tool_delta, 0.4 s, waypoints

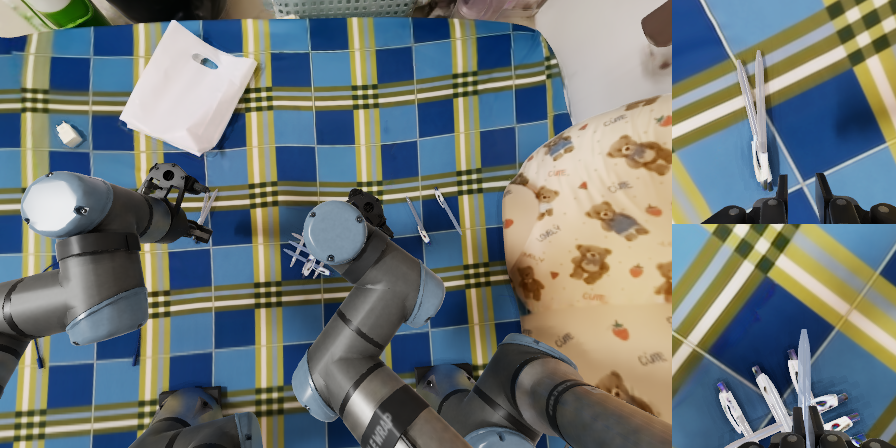R 13 628 26, 2 100 1, 64 -1 -77, 7. L -289 616 50, 0 100 -1, 93 -1 -36, 22. Camera 718, 3 99 10, 100 -3 0

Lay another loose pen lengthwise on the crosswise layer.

R418484498501498453493 L492465498500501498499
